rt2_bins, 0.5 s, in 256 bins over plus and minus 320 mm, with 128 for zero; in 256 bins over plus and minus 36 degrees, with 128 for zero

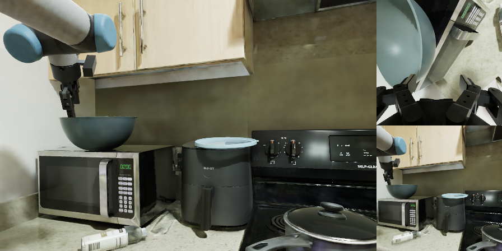R 594 344 434, 51 35 -79, -65 -45 -62, 70. Camera 11 -291 368, 92 39 0, 39 -92 -2

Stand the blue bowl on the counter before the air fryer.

0 139 129 128 118 144 120 45
